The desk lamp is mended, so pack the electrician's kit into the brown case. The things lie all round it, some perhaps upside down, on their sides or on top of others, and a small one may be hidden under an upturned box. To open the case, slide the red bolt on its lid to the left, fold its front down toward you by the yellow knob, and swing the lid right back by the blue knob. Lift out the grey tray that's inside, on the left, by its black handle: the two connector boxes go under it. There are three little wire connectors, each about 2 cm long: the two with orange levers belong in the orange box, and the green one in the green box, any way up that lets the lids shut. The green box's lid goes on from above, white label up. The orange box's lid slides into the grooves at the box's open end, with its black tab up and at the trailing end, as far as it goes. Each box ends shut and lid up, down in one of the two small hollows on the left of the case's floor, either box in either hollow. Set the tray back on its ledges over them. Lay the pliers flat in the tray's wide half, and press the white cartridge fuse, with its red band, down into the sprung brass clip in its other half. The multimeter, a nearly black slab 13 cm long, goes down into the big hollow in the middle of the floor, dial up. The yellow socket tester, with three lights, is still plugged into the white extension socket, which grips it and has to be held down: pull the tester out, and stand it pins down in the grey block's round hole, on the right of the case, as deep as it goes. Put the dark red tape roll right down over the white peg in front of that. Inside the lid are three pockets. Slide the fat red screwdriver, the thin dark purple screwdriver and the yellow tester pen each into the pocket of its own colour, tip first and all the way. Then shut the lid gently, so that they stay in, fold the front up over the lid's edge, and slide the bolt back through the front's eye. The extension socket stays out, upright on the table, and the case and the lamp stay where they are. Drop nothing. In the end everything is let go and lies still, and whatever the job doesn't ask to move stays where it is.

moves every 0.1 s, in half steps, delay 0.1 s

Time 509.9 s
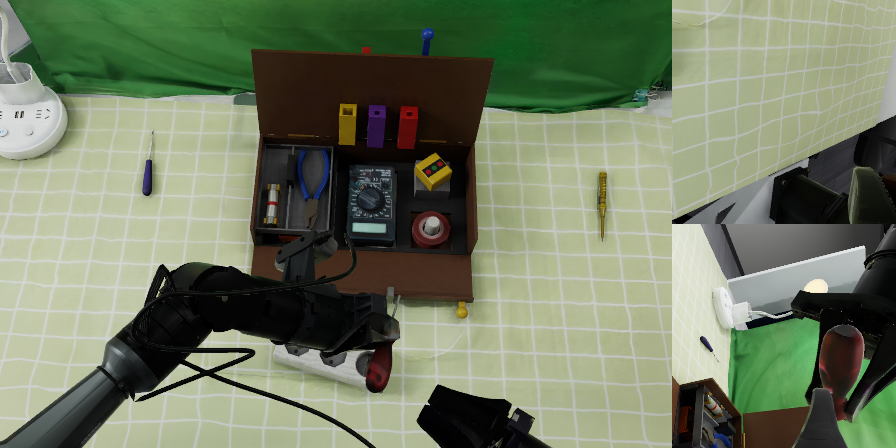C565 R523691287416500554513403520046 L516696307578562500562422503024

R500496500 L509490483
R500494500 L505492486
R500494500 L505492488
R500494500 L505492488
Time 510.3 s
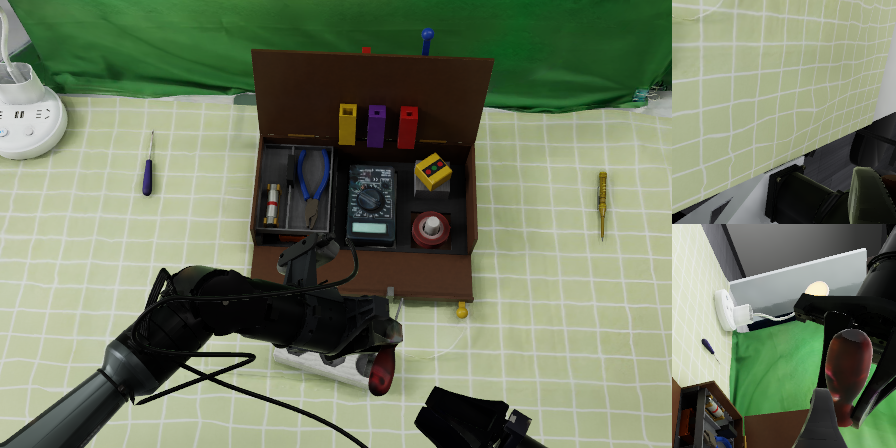C565 R523691287416500554513403520046 L517696306579562500562421504024

R500494500 L505492488
R500494500 L503494490
R500494500 L502498494
R500496500
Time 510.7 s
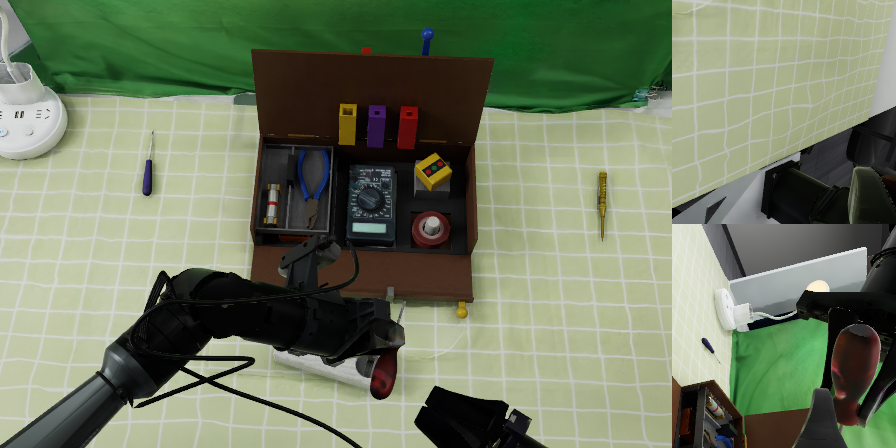C565 R523691288416500554513403520046 L517695305579561499561421504024

R500496500
hold
hold
hold
hold
